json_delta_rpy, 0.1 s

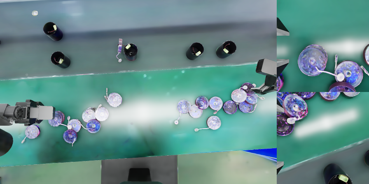R 398 -478 88, 10 20 -97, 96 -26 4, 84. L 260 420 59, 0 -1 -100, -100 0 0, 45. Camera 266 4 866, 10 0 -99, 0 -100 0

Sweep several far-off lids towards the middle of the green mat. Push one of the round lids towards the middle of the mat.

{"right": {"position": {"x": -9.1, "y": -21.5, "z": -8.7}, "rotation": {"roll": -3.6, "pitch": 0.9, "yaw": 5.8}}, "left": {"grip": 0.41}}
